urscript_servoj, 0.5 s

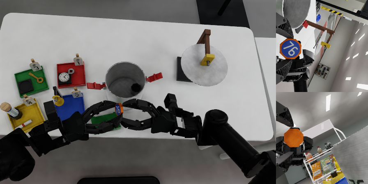R joints -28 -38 59 -65 -148 65 21, 385 11 217, 16 97 17, -47 23 -85, 58. L joints -30 60 -82 -106 70 -23 -21, 388 21 216, 40 -92 -2, -85 -38 36, 43. Camera 168 21 962, 36 -9 -93, -2 -100 8
servoj([-0.4959, -0.6577, 1.0242, -1.1315, -2.5791, 1.1390, 0.3651]) # right
rq_move(78) # right
servoj([-0.5243, 1.0405, -1.4293, -1.8515, 1.2197, -0.4063, -0.3590]) # left
rq_move(123) # left

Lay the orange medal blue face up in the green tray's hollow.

servoj([-0.4923, -0.7187, 0.9989, -1.0679, -2.4915, 1.2539, 0.4738]) # right
rq_move(73) # right
servoj([-0.5402, 1.1500, -1.4192, -1.9323, 1.2959, -0.3376, -0.2815]) # left
rq_move(255) # left
